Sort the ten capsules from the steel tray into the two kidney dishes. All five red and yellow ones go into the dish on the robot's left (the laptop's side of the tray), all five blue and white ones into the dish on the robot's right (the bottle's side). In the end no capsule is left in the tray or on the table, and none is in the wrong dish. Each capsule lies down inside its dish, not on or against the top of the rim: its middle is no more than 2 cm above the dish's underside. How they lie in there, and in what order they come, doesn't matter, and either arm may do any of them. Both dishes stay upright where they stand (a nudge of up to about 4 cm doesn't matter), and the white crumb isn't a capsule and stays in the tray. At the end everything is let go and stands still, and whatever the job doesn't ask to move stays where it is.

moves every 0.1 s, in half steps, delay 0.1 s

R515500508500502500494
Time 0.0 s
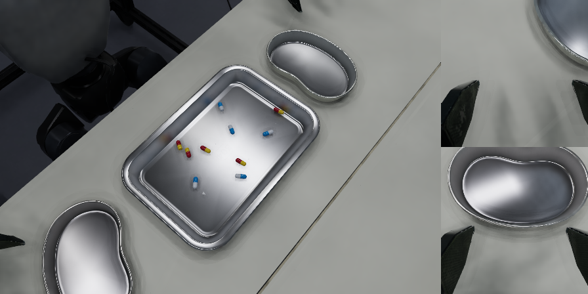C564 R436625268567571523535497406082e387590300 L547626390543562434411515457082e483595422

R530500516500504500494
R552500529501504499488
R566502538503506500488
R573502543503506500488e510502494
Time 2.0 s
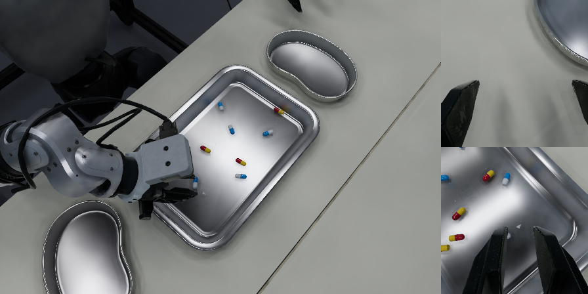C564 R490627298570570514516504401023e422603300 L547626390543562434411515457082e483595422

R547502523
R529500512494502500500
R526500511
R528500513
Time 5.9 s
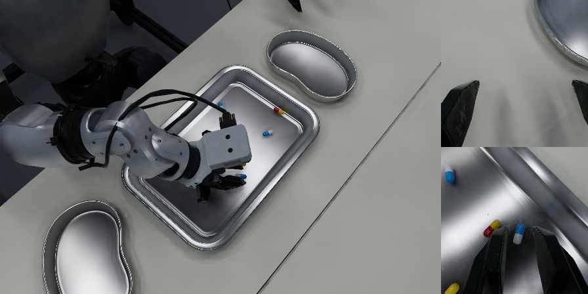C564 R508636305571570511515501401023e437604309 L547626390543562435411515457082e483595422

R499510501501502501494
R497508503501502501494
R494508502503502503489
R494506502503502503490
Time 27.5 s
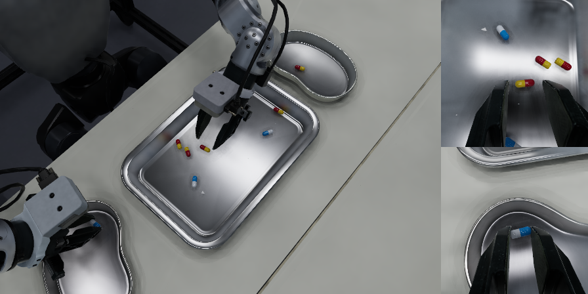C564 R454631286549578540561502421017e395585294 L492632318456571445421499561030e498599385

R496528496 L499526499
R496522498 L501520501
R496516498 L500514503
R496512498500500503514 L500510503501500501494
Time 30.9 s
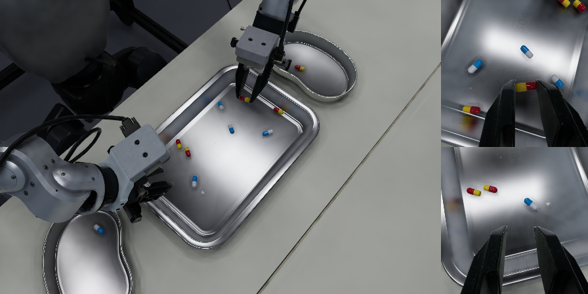C564 R481627302555573540556503417024e414592293 L509627337472576441409497541018e500593400

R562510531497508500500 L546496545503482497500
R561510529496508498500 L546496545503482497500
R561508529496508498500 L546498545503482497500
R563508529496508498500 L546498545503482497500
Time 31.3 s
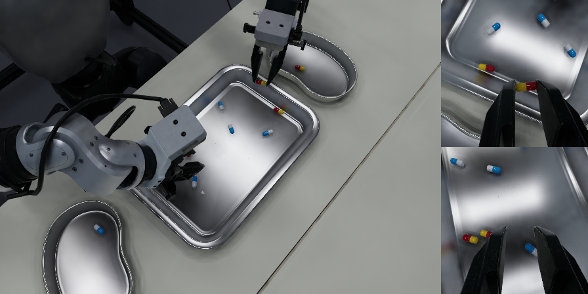C564 R492628310558572539553504415024e425595296 L516627345479578441405497531018e499591405

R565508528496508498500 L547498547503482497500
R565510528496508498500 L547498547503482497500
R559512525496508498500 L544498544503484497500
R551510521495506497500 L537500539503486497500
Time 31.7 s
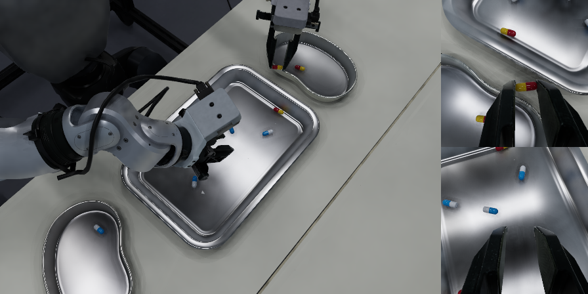C564 R504629317560570538549505413024e435597301 L524627352486579440402498521018e498589408

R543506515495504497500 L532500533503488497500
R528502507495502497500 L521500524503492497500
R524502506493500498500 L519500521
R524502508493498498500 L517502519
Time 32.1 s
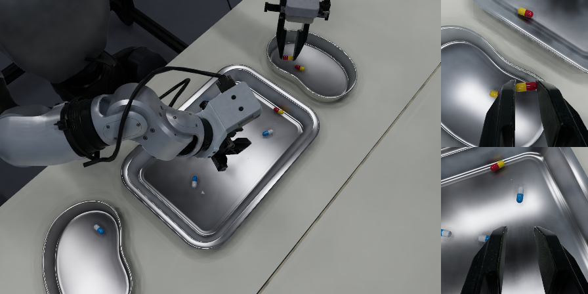C564 R510630320562570536546505411024e441597305 L528627357490580440401499515018e498588410

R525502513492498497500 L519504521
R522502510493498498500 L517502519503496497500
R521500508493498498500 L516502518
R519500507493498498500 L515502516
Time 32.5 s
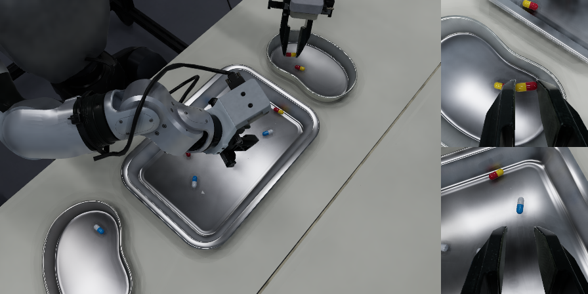C564 R513631322562570536546505411024e443596307 L530627359489579440401498515018e498588410

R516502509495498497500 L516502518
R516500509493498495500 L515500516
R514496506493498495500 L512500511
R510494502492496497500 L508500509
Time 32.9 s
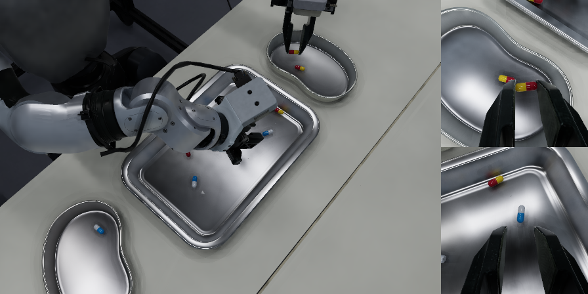C564 R515632323562570536545506411024e445596309 L531627361490579440401498514018e498588410

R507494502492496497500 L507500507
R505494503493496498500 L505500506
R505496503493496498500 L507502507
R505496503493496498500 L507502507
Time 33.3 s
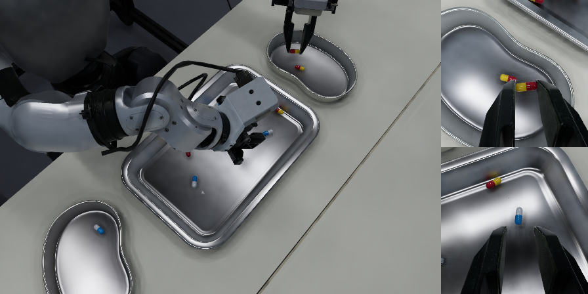C564 R516632323562570535545505411024e446596309 L532627361490579440401498514018e498588410

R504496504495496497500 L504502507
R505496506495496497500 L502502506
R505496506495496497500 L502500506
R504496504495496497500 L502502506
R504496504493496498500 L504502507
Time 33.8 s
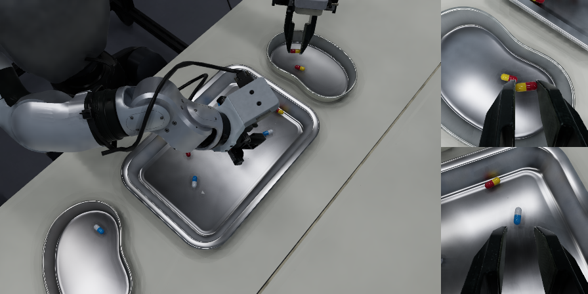C564 R516632323562570535545505411024e446595309 L532627361490579440401498514018e498588409

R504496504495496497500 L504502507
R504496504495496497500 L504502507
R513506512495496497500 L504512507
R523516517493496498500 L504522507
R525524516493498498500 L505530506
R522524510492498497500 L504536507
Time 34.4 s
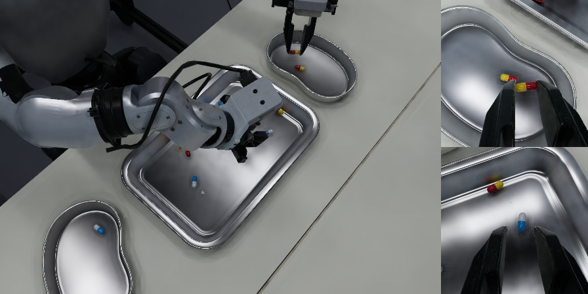C564 R518634325562569536545506411024e447596311 L532629361490579439401498514018e498589409

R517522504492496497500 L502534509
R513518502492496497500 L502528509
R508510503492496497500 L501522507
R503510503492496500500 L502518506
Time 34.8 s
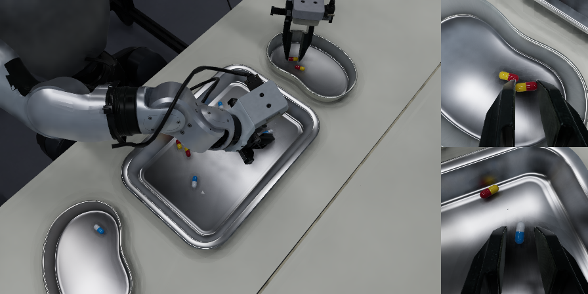C564 R520637325564568536545505411024e449595314 L532633361490579439401499514018e497591408

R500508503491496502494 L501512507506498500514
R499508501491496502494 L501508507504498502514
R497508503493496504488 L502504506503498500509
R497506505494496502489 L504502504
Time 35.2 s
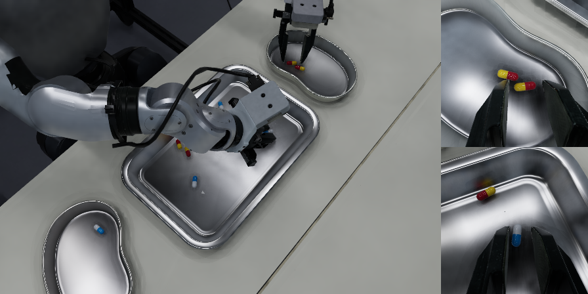C564 R521637325564568535545503411017e450595314 L532634361490579440401498513030e497591408

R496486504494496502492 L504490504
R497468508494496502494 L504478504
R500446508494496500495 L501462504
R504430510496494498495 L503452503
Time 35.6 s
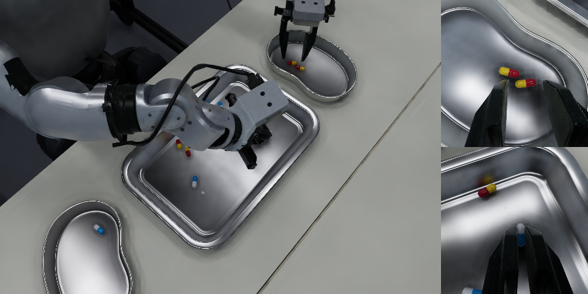C564 R520635324563570534544503410006e449594313 L532632362491580441401498513031e497590409

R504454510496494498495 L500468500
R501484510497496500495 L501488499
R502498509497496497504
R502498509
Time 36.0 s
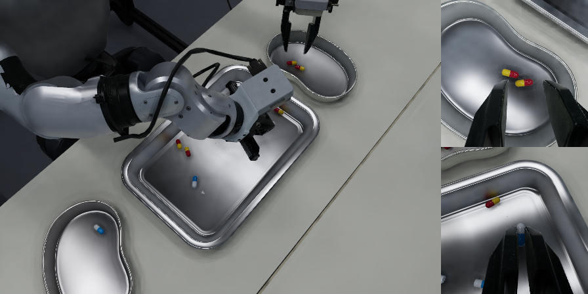C564 R520629325562570534545503411006e450592312 L532628362491580441401499513031e498588410

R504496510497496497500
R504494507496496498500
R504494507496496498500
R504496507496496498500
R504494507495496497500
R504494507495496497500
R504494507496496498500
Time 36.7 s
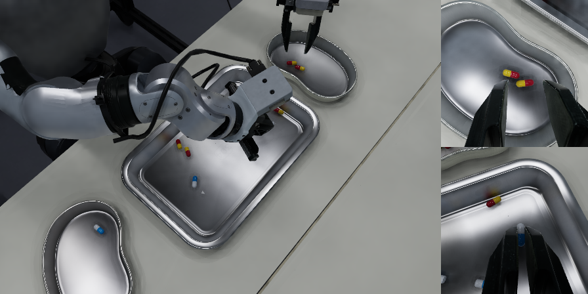C564 R520629325563570534545504411006e450592312 L533628362491580441401499513031e498588409

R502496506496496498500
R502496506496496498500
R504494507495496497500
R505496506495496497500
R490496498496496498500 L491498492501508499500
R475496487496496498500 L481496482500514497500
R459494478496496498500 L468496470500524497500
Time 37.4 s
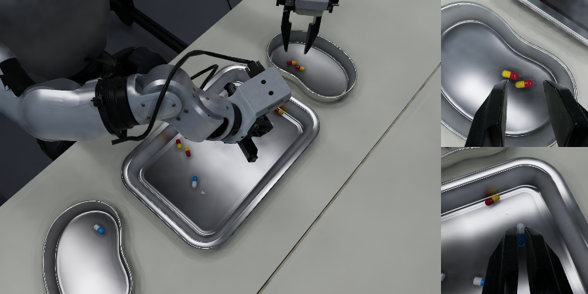C564 R519629323563570534544503410006e448593310 L532628361490580441401499515031e498588409

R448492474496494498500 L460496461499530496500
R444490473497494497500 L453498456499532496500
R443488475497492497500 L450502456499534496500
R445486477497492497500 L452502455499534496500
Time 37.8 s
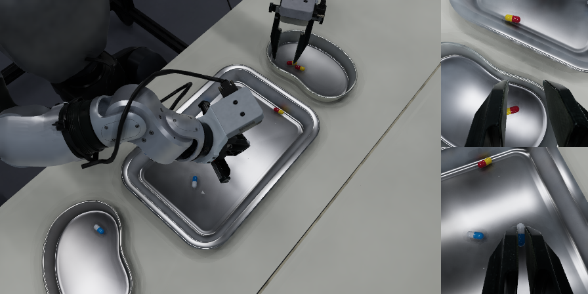C564 R508630316562571533544503410006e439596303 L526626355482580442405501531031e499588408

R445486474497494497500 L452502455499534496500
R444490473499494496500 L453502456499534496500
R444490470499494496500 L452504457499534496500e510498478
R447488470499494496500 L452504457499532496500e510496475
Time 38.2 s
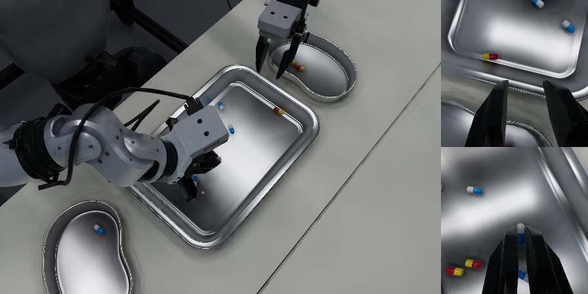C564 R497629308562572533544503410006e428597298 L518626347473580446413503549031e500590404

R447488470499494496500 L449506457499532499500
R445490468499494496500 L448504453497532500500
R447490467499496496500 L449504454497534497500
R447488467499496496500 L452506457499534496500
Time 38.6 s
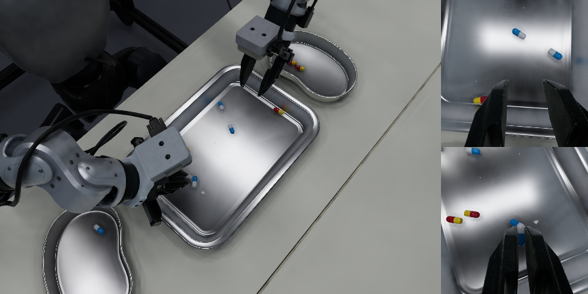C564 R486629301561572533545503411006e417596294 L510626339464579451423505564031e502590398

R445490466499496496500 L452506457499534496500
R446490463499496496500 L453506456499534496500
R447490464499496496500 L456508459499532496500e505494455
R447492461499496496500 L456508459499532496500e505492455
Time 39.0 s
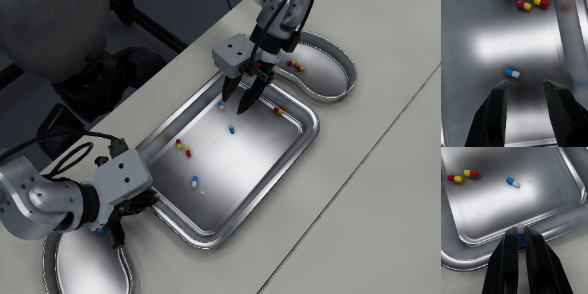C564 R474629294561572534545504411006e406593294 L502627332457580458438508578031e502591391

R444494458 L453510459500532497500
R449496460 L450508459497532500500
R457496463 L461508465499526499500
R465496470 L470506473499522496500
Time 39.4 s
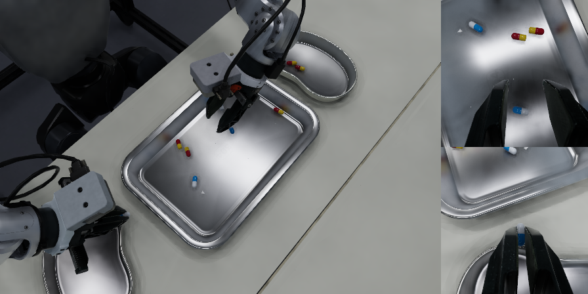C564 R464629287561571535546504411006e398590294 L495628324452580465454510588031e503590383

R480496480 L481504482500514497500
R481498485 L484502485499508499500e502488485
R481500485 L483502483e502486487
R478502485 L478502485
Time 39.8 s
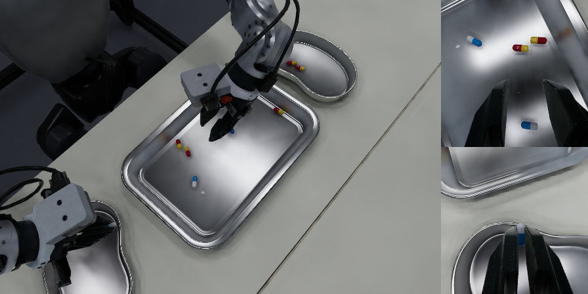C564 R460628284562570535546503411006e396589295 L493629322452582470460510591031e502590379

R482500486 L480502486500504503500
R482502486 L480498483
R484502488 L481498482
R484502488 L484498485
